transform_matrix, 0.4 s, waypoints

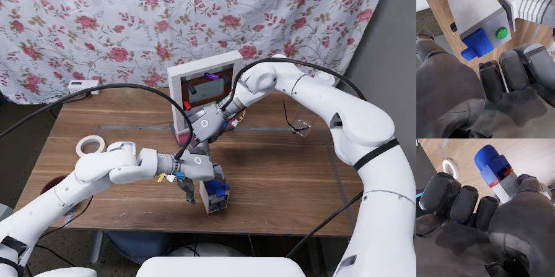R 522 29 225, 30 14 -94, 32 -95 -4, 37, tips -41 -144 234, -38 -193 236, -13 -144 135, 8 -147 132, 29 -154 129. L 344 18 223, 9 -5 -99, 57 -82 10, 92, tips -72 115 224, -75 225 222, -25 147 126, -5 153 128, 13 161 121. Camera -9 17 968, 59 -1 -81, 1 -100 2
right matrix: 0.898 0.322 0.300 0.522 0.293 -0.946 0.138 0.029 0.328 -0.036 -0.944 0.225; gripper: 0.037; thumb: -0.041 -0.144 0.234; index: -0.038 -0.193 0.236; middle: -0.013 -0.144 0.135; ring: 0.008 -0.147 0.132; little: 0.029 -0.154 0.129
left matrix: 0.818 0.567 0.092 0.344 0.573 -0.818 -0.053 0.018 0.045 0.096 -0.994 0.223; gripper: 0.092; thumb: -0.072 0.115 0.224; index: -0.075 0.225 0.222; middle: -0.025 0.147 0.126; ring: -0.005 0.153 0.128; little: 0.013 0.161 0.121

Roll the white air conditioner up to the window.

right matrix: 0.898 0.322 0.300 0.522 0.293 -0.946 0.138 0.029 0.329 -0.036 -0.944 0.225; gripper: 0.000; index: -0.038 -0.192 0.235; middle: -0.013 -0.144 0.134
left matrix: 0.870 0.448 0.206 0.366 0.449 -0.892 0.043 0.001 0.203 0.055 -0.978 0.229; gripper: 0.094; thumb: -0.072 0.116 0.224; index: -0.075 0.224 0.222
